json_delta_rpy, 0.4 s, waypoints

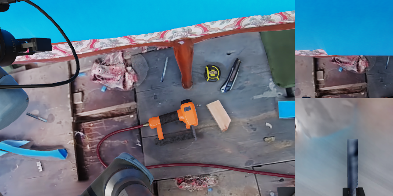R 198 -839 53, 2 -2 -100, 61 -79 3, 9. L 381 365 654, 49 0 -87, 1 -100 0, 87. Camera -1 -11 1228, 37 16 -92, -2 -98 -18

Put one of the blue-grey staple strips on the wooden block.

{"right": {"position": {"x": 33.7, "y": 121.6, "z": 100.2}, "rotation": {"roll": -8.6, "pitch": 4.5, "yaw": 18.7}, "grip": 0.00}}
